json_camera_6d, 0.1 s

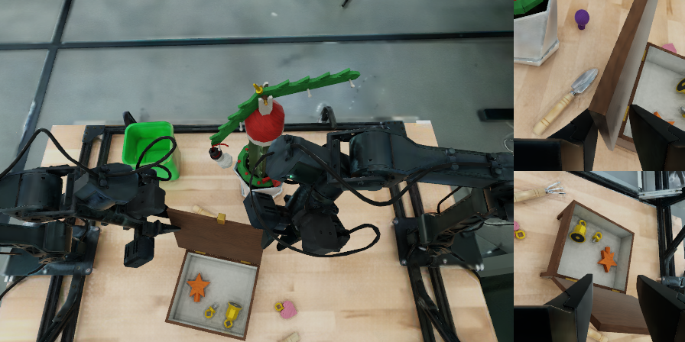R 30 129 545, -50 73 47, -82 -22 -53, 31. L -171 107 631, 66 32 68, 14 84 -53, 21. Camera 843, 1 -41 -91
{"right": {"position": [0.030, 0.129, 0.545], "rotation": [0.282, 0.647, -0.709, -0.819, -0.223, -0.529], "gripper": 0.031}, "left": {"position": [-0.171, 0.107, 0.631], "rotation": [0.737, -0.448, -0.507, 0.142, 0.835, -0.531], "gripper": 0.021}}

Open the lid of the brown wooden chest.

{"right": {"position": [0.030, 0.129, 0.545], "rotation": [0.280, 0.648, -0.708, -0.819, -0.223, -0.528], "gripper": 0.031}, "left": {"position": [-0.171, 0.106, 0.632], "rotation": [0.737, -0.448, -0.506, 0.144, 0.836, -0.530], "gripper": 0.020}}
